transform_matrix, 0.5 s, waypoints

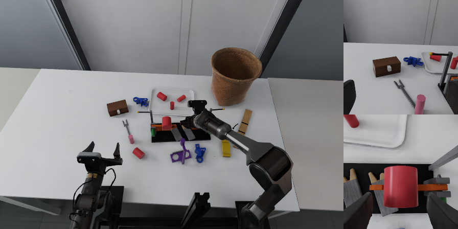R 365 -77 137, 51 2 -86, 11 -99 4, 63. L 191 296 200, 99 0 -14, 1 -100 2, 100. Camera -141 24 937, 56 2 -83, 6 -100 2
right matrix: 0.854 0.114 0.507 0.365 0.121 -0.992 0.021 -0.077 0.506 0.044 -0.862 0.137; gripper: 0.063
left matrix: 0.140 0.007 0.990 0.191 0.019 -1.000 0.004 0.296 0.990 0.018 -0.140 0.200; gripper: 0.100

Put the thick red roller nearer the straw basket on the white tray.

right matrix: 0.854 0.109 0.509 0.383 0.115 -0.993 0.021 -0.077 0.508 0.041 -0.860 0.104; gripper: 0.062
